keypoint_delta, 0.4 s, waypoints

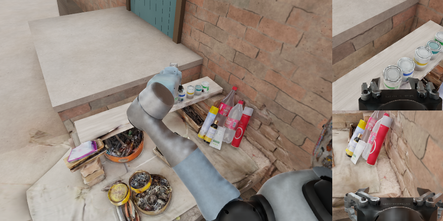R 690 867 502, -27 58 77, 94 0 33, 104. L 57 714 906, 11 76 64, 99 0 -17, 63. Camera 1099, 1 69 72, 100 -1 0

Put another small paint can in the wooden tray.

L501530523503501500494500501
